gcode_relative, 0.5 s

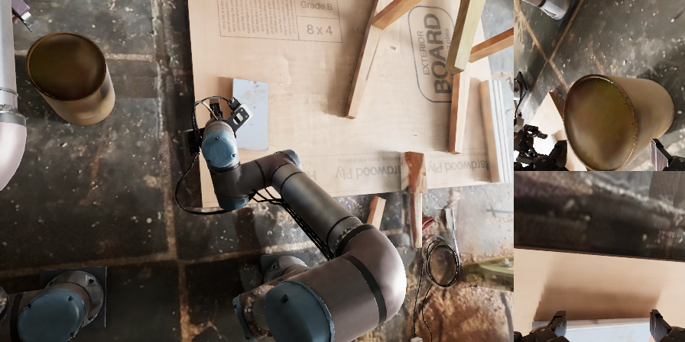R 485 -88 107, 46 -16 -87, 88 21 42, 88. L 635 364 290, -42 -49 -77, 50 58 -64, 87. Camera 189 101 1136, 14 -28 -95, -4 -96 28

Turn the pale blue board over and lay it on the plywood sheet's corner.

T1 G91 G1 X-18.8 Y-31.6 Z-8.8 A-2.8 B0.8 C-4.0 S87.6
